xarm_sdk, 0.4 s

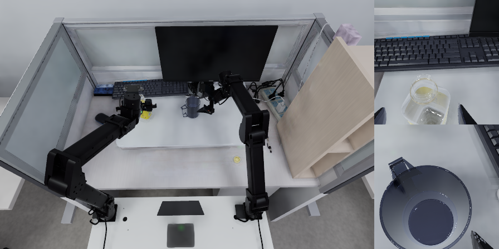R 489 -97 138, 7 74 -67, 99 -13 -4, 87. L 442 185 223, 89 3 -45, 4 -100 -1, 62. Camera -186 -27 950, 56 0 -83, -1 -100 0
right.set_servo_cartesian([488.5, -97.2, 137.6, -176.6, -47.9, 80.3])
right.set_gripper_position(850)
left.set_servo_cartesian([442.2, 184.6, 222.5, -179.1, -63.0, 1.2])
left.set_gripper_position(607)

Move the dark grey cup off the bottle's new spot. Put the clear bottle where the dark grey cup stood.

right.set_servo_cartesian([498.7, -67.8, 122.9, -177.8, -47.7, 79.9])
right.set_gripper_position(811)
left.set_servo_cartesian([472.6, 183.4, 217.0, -179.1, -63.7, 0.6])
left.set_gripper_position(568)
